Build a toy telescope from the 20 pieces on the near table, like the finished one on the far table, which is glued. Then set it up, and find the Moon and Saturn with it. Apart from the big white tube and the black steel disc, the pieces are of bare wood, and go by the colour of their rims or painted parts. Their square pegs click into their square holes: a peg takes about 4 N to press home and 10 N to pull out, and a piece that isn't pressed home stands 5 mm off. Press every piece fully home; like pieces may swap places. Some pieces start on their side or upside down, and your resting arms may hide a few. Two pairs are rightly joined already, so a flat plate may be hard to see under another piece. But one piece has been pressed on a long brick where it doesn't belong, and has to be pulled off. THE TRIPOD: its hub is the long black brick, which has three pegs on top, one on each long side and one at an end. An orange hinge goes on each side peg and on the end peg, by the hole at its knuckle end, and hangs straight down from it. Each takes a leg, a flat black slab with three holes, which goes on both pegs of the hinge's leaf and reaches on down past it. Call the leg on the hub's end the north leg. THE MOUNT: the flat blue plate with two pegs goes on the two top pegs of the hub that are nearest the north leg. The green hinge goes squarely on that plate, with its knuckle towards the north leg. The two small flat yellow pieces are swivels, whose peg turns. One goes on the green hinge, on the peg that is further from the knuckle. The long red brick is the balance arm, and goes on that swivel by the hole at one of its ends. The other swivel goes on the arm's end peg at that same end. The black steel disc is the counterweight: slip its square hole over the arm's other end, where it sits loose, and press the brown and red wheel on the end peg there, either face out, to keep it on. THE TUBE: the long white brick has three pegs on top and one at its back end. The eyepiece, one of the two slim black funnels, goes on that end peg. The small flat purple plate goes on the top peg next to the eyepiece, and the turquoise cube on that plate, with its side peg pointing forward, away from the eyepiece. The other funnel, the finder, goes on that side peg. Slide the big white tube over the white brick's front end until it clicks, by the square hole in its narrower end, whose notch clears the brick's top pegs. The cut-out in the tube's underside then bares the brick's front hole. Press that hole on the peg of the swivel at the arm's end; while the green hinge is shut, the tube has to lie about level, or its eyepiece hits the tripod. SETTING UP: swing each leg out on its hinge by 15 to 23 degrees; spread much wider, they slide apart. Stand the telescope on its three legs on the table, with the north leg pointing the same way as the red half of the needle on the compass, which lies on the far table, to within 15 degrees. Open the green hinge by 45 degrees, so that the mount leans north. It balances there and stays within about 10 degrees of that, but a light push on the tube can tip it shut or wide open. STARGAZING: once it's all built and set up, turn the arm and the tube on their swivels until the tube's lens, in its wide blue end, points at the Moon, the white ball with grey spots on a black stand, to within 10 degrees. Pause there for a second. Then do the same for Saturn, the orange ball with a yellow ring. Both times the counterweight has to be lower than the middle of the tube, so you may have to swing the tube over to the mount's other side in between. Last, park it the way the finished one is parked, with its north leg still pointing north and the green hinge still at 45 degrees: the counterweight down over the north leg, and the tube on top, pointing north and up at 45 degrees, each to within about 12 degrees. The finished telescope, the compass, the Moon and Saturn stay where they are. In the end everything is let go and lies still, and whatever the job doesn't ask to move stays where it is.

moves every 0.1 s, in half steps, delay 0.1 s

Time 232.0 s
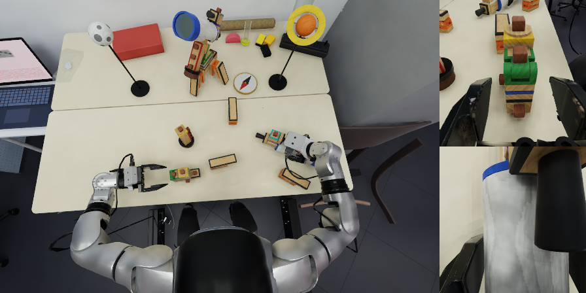C574 R561673300468589532539482590060e571626240 L454657272595526515516501401051e421624229

R500502498498500500517
R502500500500502500512
R504496504
R502496504
R502496502
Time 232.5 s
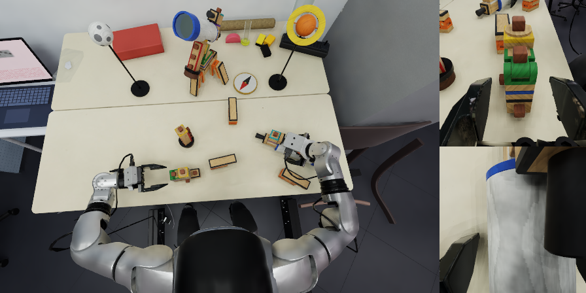C574 R561674299468590530539483591076e571626240 L454657272595526515516501401051e421624229

R502496502
L532508506
L562516510
L578522507
L572524502
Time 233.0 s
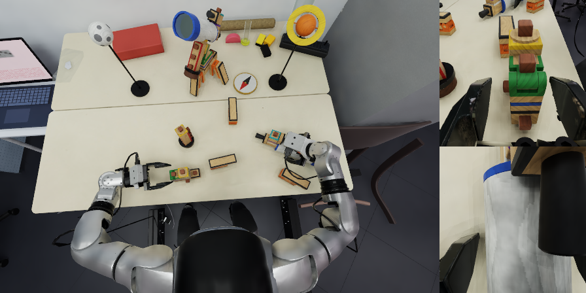C574 R561673299468590531539482590076e571626240 L459658274595525517517502402051e421624229

L556520501
L544516499
L530510498
L520506497
L512504497498502500488
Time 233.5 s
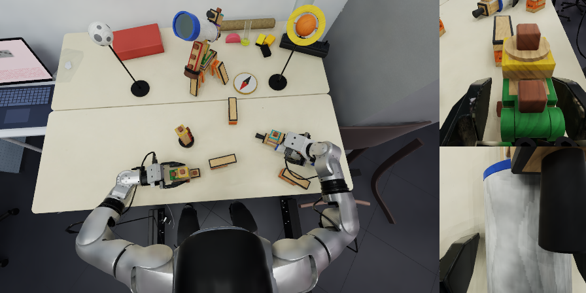C574 R561673299468590531539482590076e571626240 L468662275595526517517501401051e422626231

L508502496498502500488
L506502496498502500493
L506502496
L506500496
L504500496
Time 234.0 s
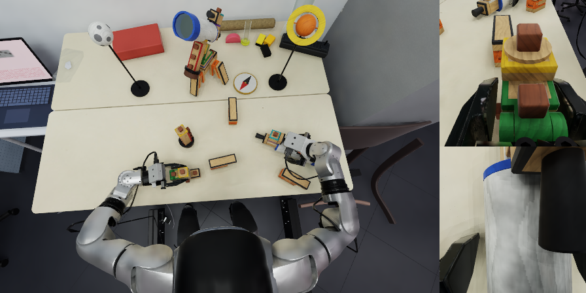C574 R561673299468590531539482590076e571626240 L469662275595526516517500401040e422626231

L502500498500502500480
L500500500500500500480
L500500500500500500488
L500500500500500500489
L500500500500500500489
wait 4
R502486498 L500498500
R504472494 L500494500
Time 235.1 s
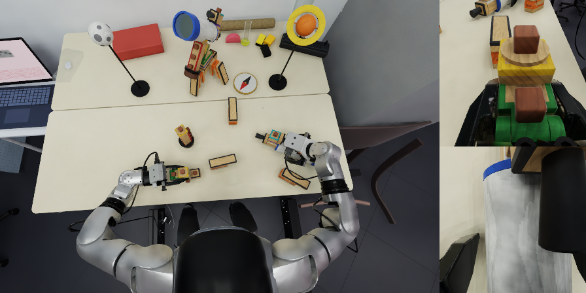C574 R561673299469590531539482590076e572625240 L470662275595526516516500401031e422626231

R509438482500500504500 L500488500
R510414473500500508500 L500482500
R501402454501502518477 L500476502
R485402441502504530477 L500470504
R472428434504506538486 L502470506
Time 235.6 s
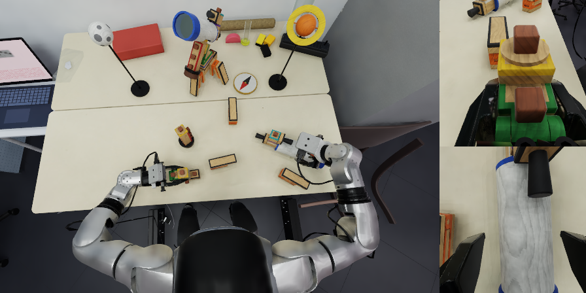C574 R565659292466589530541485590060e576618233 L470660274595528515515499401031e422624230

R465444440508506543500 L502470506
R463478442510508543500 L502472504
R467498444512510541500 L500474506
R470520458510506531500 L502476506
R473530474507504520500 L502480506
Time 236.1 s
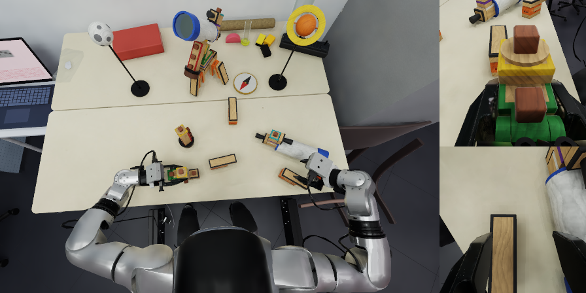C574 R559656276444576534550498586052e578619217 L470656274595528515515499401031e420621230

R481528489503502512500 L502482506
R484530491500500506500 L500484506
R492520494 L500486506
R496512494 L500488506
R498506496 L500490506
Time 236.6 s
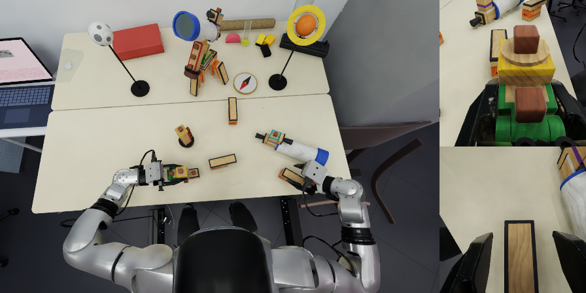C574 R556660274439570537551499586052e576624213 L470654274595527515515499401031e420620229

R500506496 L500492506
R500506496 L500492506
R500506496 L500492504
R500504496 L500494502
R500504498
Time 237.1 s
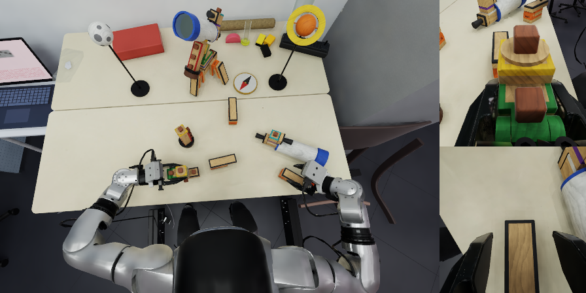C574 R555660274439570537551499586052e576624213 L470654275595527515516500401031e420619229

hold
hold
hold
hold
R492514506
R483528511
